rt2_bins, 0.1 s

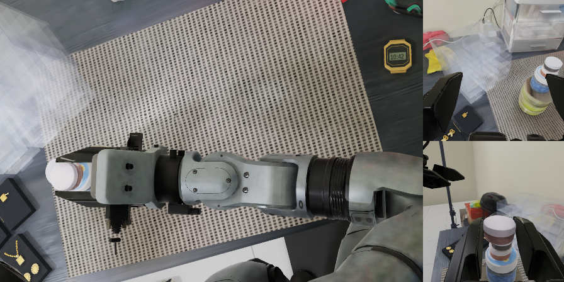R 194 118 202, 27 96 10, 96 -27 -3, 28. L 152 283 225, 90 -34 -27, -35 -94 3, 82. Camera 90 -226 771, 16 30 -94, -24 -91 -33

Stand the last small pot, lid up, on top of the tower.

0 128 127 127 127 128 128 200 128 128 128 128 128 128 0
